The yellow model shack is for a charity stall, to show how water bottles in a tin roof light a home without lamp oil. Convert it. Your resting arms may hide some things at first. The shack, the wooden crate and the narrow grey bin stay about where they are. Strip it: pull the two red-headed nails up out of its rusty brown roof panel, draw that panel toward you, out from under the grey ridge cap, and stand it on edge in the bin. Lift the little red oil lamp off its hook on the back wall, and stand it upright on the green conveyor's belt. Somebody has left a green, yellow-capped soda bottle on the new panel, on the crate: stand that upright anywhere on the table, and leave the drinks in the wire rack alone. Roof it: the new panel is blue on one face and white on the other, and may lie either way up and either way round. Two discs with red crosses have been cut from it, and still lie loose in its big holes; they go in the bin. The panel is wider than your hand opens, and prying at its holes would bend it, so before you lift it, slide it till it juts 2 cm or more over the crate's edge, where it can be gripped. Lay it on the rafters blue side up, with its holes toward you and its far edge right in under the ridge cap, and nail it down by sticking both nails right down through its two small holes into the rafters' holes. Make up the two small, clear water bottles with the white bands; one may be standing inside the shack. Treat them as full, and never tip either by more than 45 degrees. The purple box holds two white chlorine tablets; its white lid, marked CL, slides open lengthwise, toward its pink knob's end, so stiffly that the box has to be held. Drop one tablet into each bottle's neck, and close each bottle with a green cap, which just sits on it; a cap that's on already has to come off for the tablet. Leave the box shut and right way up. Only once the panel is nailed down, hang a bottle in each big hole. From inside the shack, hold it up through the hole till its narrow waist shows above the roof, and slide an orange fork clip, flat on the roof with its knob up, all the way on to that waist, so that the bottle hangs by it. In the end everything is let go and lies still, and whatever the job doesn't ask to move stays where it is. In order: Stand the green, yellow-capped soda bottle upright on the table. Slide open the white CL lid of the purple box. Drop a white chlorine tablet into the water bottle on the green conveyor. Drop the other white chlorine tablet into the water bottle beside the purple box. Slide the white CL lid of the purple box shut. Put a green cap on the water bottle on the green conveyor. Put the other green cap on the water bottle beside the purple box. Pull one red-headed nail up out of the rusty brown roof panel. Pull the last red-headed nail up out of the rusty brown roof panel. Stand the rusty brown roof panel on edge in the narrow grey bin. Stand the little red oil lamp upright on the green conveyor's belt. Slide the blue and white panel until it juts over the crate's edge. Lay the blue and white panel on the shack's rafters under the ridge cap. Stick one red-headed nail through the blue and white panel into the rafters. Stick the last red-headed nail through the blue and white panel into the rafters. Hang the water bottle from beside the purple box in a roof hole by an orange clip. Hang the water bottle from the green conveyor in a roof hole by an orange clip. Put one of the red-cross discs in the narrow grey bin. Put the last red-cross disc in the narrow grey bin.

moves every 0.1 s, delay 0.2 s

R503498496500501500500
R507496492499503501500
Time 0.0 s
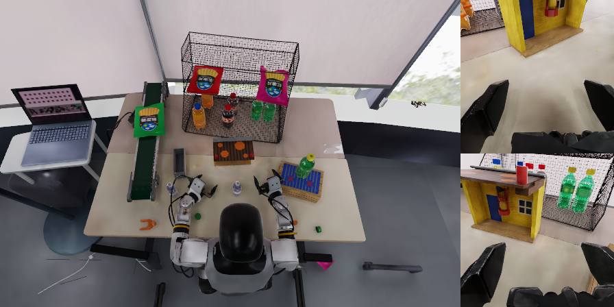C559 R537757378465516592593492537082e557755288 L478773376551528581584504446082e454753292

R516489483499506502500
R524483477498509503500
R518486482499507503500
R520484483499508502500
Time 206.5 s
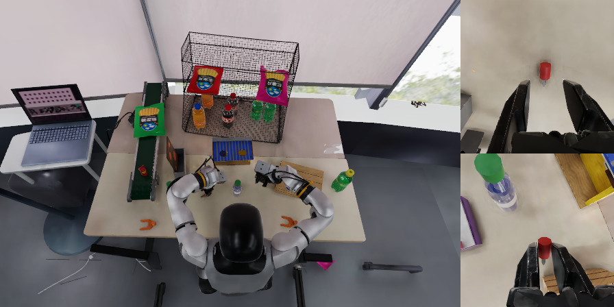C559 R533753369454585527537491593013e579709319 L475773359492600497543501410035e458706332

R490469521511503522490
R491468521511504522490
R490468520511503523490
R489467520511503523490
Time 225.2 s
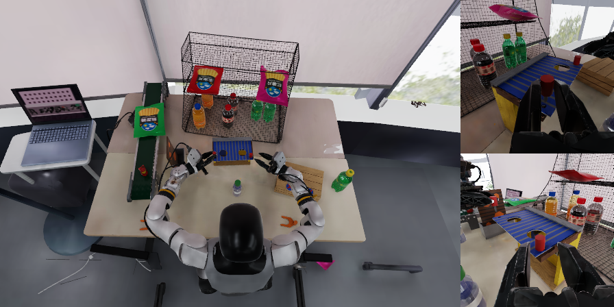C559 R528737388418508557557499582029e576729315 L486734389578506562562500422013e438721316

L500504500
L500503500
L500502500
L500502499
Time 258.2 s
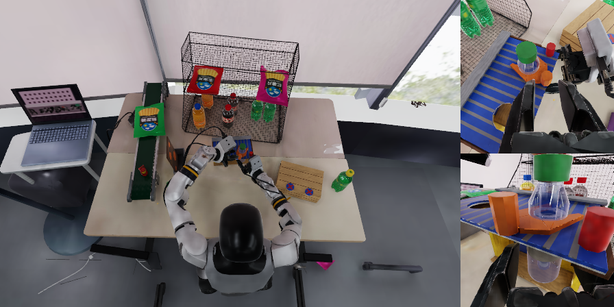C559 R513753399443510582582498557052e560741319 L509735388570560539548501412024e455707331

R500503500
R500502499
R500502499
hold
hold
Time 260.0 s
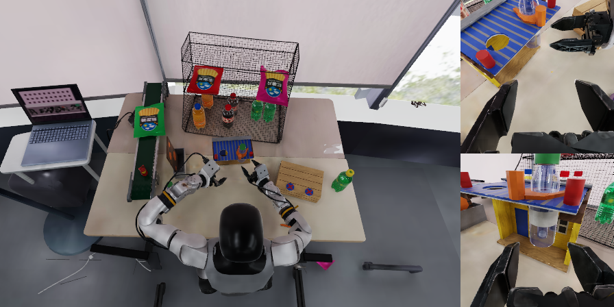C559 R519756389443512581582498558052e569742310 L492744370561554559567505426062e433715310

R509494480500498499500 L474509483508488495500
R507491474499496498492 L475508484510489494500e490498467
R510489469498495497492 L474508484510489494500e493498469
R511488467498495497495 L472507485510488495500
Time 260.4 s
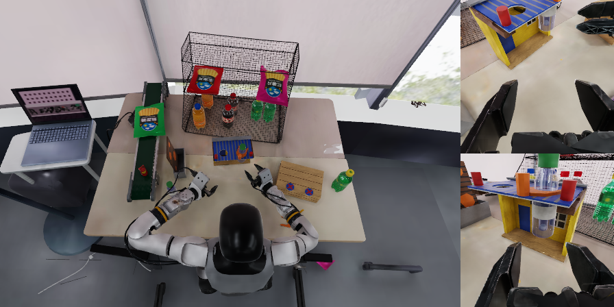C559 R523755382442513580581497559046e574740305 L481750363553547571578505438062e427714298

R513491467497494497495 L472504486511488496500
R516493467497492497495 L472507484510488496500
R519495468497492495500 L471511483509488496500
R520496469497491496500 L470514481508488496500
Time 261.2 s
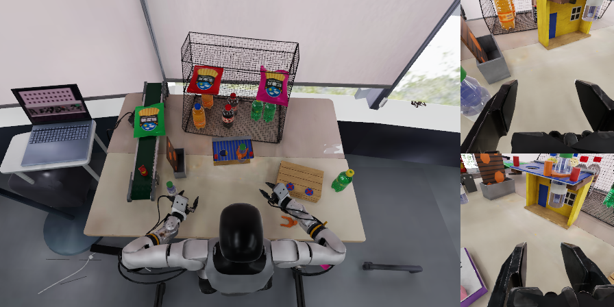C559 R536754359431530566568494573036e589723289 L459759352529527592595506468062e426716282

R530503474497490493500 L469520481504488497500
R530504474497490493500 L471520487504489497500
R531505473496491493500 L473519492503490497500
R531505473497491493500 L473520496502490497500
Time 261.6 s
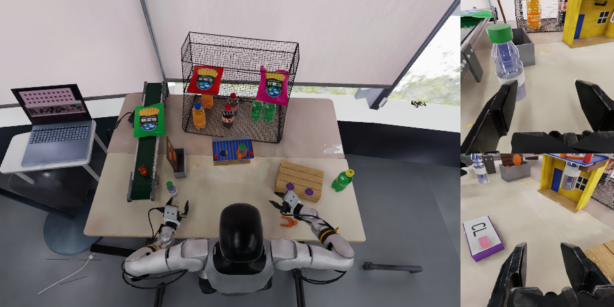C559 R545756348426539554557494582036e591715284 L447763348514518597599503486062e428723277

R531504473497491492500 L478517496500491497500
R532505473497491492500 L483514497500493498500
R532506472496491492500 L488511498499496499500
R534509475496490492500 L494510496498498499500
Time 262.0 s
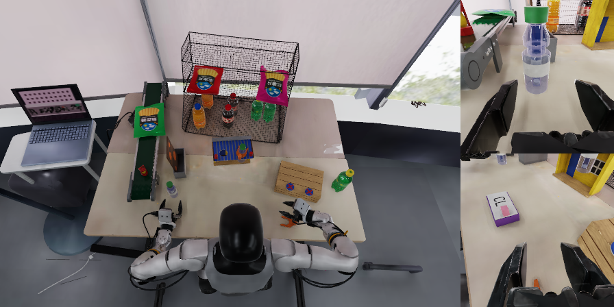C559 R555758337423548542545494589036e591709282 L439767349503512599600500497062e430730275

R535513476496490491500 L497509493
R534515478495492491500 L501508492
R530520481493493491500 L501507492
R525519488494495493500 L501507492
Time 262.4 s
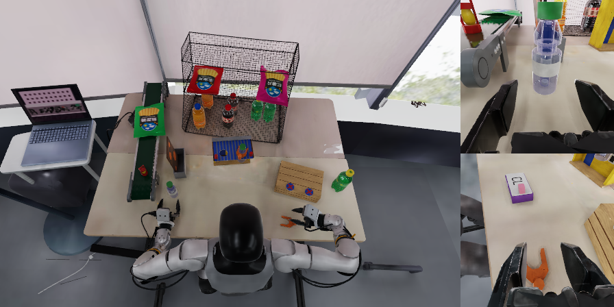C559 R565760330422555530532494594036e591709281 L437768350501511599600500499062e431731276

R522519492495496494500 L502506492
R520519490493498494500 L502505494
R518516492494499495500 L502504496
R514512492495500496500 L502502498
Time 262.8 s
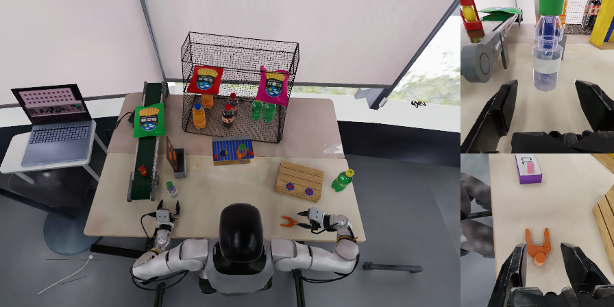C559 R571765328423560523524494597036e591715282 L436769349500512599600500500062e431731275

R513511493496500496500 L501501499
R512510494496499496500
R511510496496499497500
R512511496496500497500
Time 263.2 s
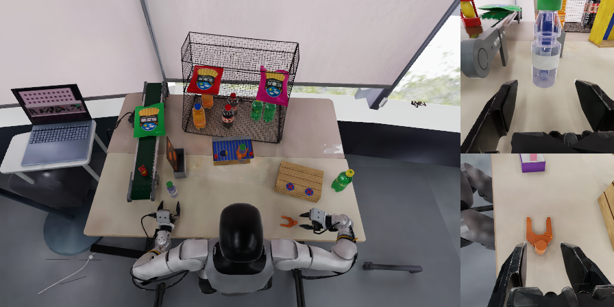C559 R574768327424562519521496598036e590719283 L437770349501513599600499499062e431731275

R511510495496501497500
R509507494497501497500
R507505494497501498500e501495502
R505504494497501498500
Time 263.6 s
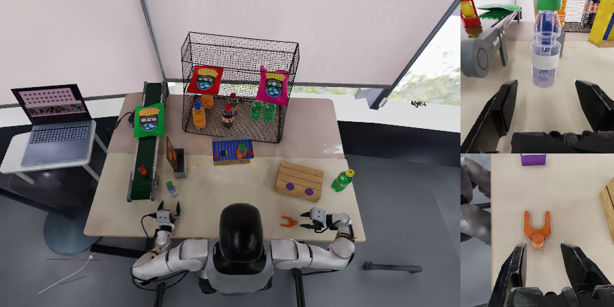C559 R575770328425564517519497598036e589722286 L437770349501513599600499499062e431731275

R506502495498502498500
R506503495498502499500
R504501498
R503500500
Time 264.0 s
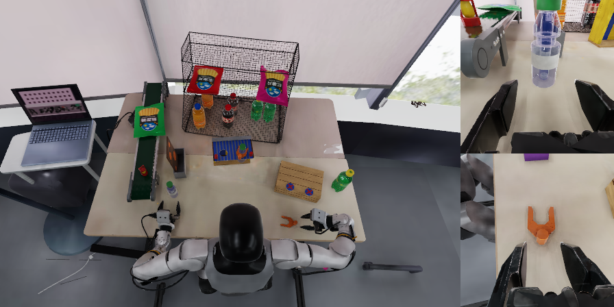C559 R576771326426565515519499598036e590721286 L437770349501513599600499499062e431731275

R502500499
hold
hold
hold
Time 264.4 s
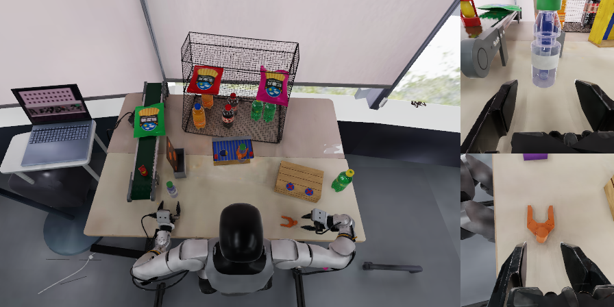C559 R577771326426565516520499598036e590721286 L437770349501513599600499499062e431731275

hold
R498502500 L500501502
R497503501 L500501504
R492507501 L500501510
R488511501 L500502514
R486512501 L500503517
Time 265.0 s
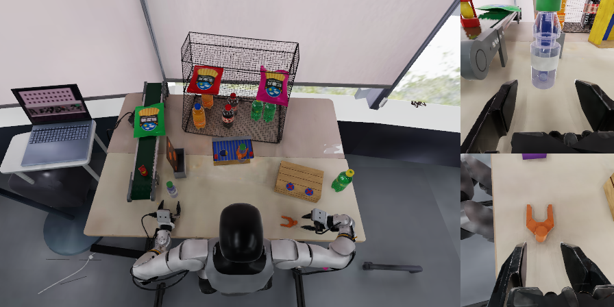C559 R577771327426565516520498598036e590721286 L437770350501513599600499499062e431732276

R487512500 L499504516
R489510500 L499504515
R492507500 L498504509
R495504500 L499503507
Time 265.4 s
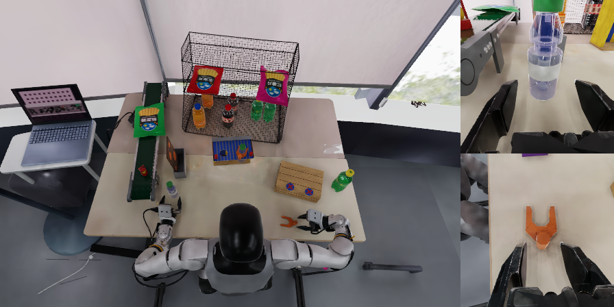C559 R573775327426566516520498598036e589722286 L438770355501512599600499499062e432734279

R496503500 L499502507
R495504499 L499501510
R495504499e500498503 L499501510
R496503499e501497503 L499500507
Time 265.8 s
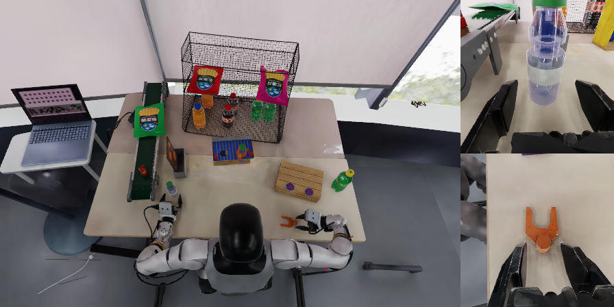C559 R572776327426566516520498598036e589722286 L438771358501513599600499499062e432735281

R497501499 L499501505
R498501499 L499500506
L498500506
L499500503
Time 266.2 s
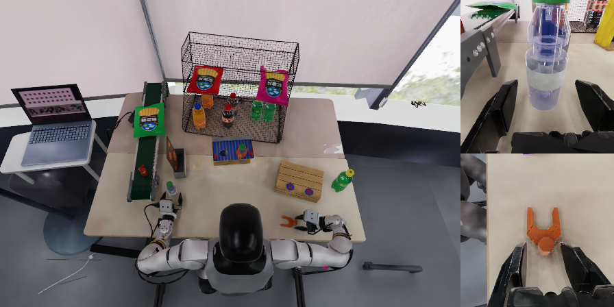C559 R571777327426566515520499598036e589722287 L438772360501513599600499499062e433736282

R499500501500499500464 L499500502
R499500501500499500464 L499499502
R500500500500500499478 L499499502
R499501499500500500486 L499498502
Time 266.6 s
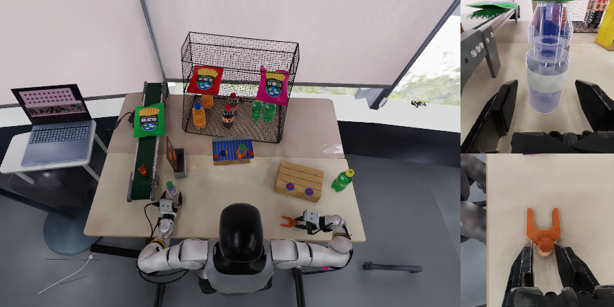C559 R571776327426566516519498598018e589722287 L438772361501513599600500499062e433736282

R500501499500500500486 L499499501
R500501500500500500486
L499498501501500500460
L500498501501500500460
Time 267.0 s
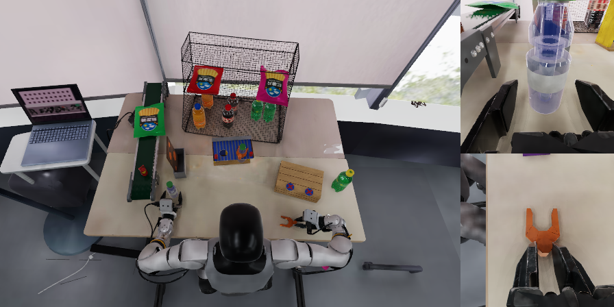C559 R570776327426565516519498598014e589722287 L437772361501513599600499499062e433736283

L500499501501500500460
L500499501501500500460
L500499500501500500460
L500499500501500500460
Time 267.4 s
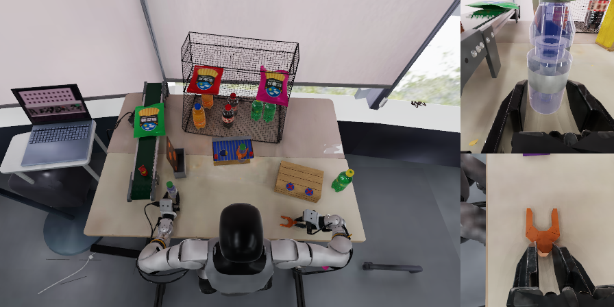C559 R570776327426565516519498598014e589722287 L437772361501513599600499499040e433736283

hold
hold
hold
hold
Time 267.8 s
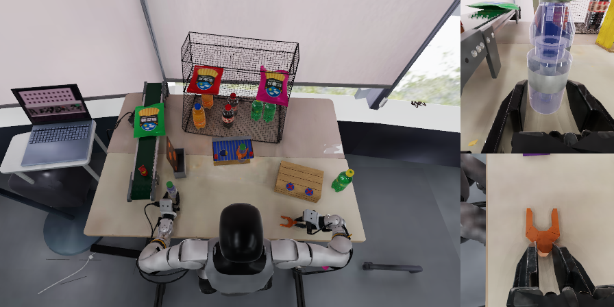C559 R570776327426565516519498598014e589721287 L437772361501513599600499499040e433736283

R500498500 L500498500
R500496500 L500497500
R500491500 L500495500
R500486500 L500493501
R497481504 L502490501
R493478507501502501490 L505489502
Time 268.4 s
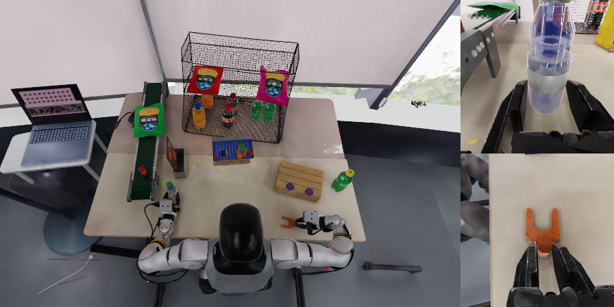C559 R571775326427567514519500598014e590719287 L437772361501513599600499499040e433736282

R482477514501504501490 L516487504500501500490
R473476519502507502490 L526485506499502499490
R475483516502506503490 L525488505499504499490
R473484517501506503490 L529489505499504499490
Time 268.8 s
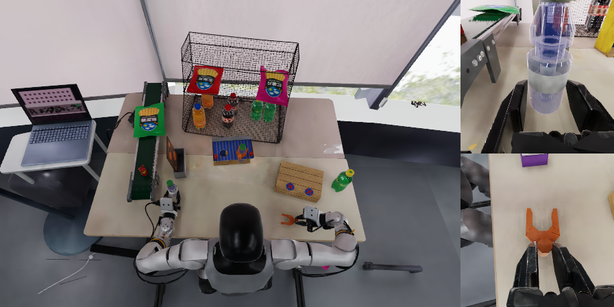C559 R569769329428568516522499598014e591712287 L439768362500513599600498501040e432734282

R470483521501507502490 L532489506499503500490
R466480523501508502490 L540486508500505499490
R476486516501506502490 L529490505500504500490
R475487515500507502490 L528492505500504500490
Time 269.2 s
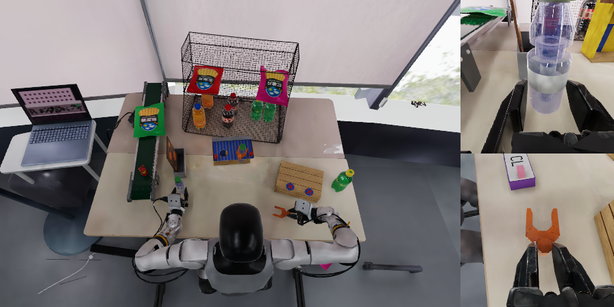C559 R560763335429567522529499596014e590704288 L449765364503515599600496498040e431733284

R472484519501508501490 L533492506499504499490
R466480522501508501490 L542488508500505499490
R476486514500505502490 L530492504500504499490
R476487513500506502490 L530494505500505500490
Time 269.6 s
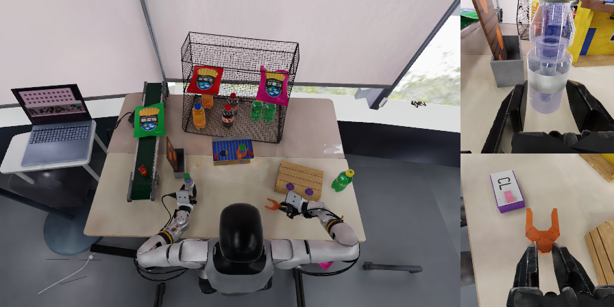C559 R551759341431567529537498593014e590701290 L459762367506516599600495495040e432734287

R472485516500507502490 L533494507500505500490
R465480520500508502490 L544492509500508499490
R477488512499505501490 L531495505500506500490
R478490511498506500490 L530497505500506501490
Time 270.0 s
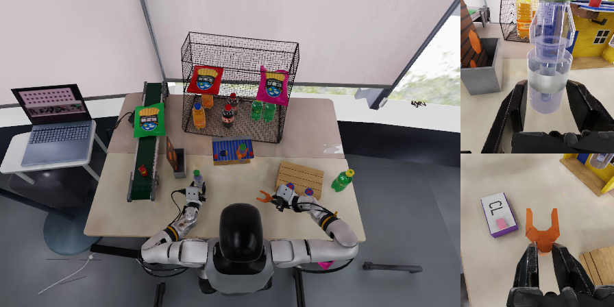C559 R541754347433565535544497590014e590703291 L469761369510517598599494491040e434737292

R475487515500507500490 L533498507501506501490
R466481519500507501490 L542496510502508501490
R480493509498505499490 L527499507501506502490
R481495508497506499490 L524504507502507503490
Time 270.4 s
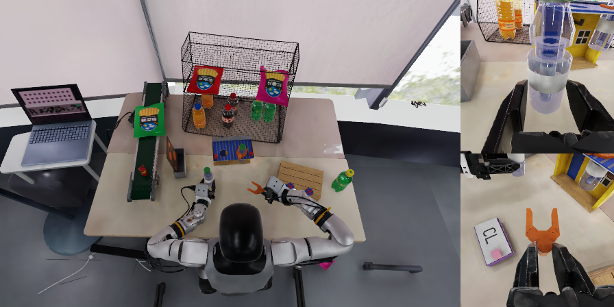C559 R532748353435564541551497586014e589709297 L480760372517518597599493484040e438740297

R477490512498507499490 L525507508503508503490e516511507
R467482517499507500490 L532509510504510503490e520513510
R480492510498505500490 L522504508503508502490
R481493511498506499490 L514503509504506502490
